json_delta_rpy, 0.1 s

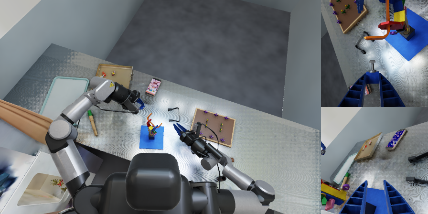R 398 -147 160, 75 62 -21, 36 -66 -66, 27. L 475 65 267, 0 -57 -82, -62 64 -45, 21. Camera 30 -36 1193, 43 -1 -90, 1 -100 2

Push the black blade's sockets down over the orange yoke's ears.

{"right": {"position": {"x": 4.4, "y": -2.9, "z": -1.2}, "rotation": {"roll": -2.0, "pitch": -3.7, "yaw": 2.3}, "grip": 0.25}, "left": {"grip": 0.00}}
